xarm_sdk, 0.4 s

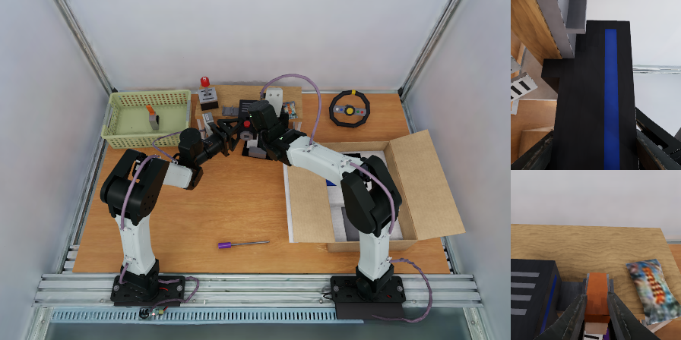R 484 -39 207, 91 -4 -40, -4 -100 2, 16. L 449 52 173, 66 -75 -1, 2 0 100, 46. Camera -167 3 961, 50 0 -86, 0 -100 0
right.set_servo_cartesian([484.3, -39.0, 207.3, 177.0, -66.1, 0.5])
right.set_gripper_position(144)
left.set_servo_cartesian([449.4, 52.2, 172.9, 90.5, 0.8, 41.4])
left.set_gripper_position(426)

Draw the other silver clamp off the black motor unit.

right.set_servo_cartesian([484.7, -40.0, 212.9, 178.8, -51.7, -0.6])
right.set_gripper_position(0)
left.set_servo_cartesian([446.6, 52.2, 170.9, 90.5, 0.5, 41.0])
left.set_gripper_position(279)
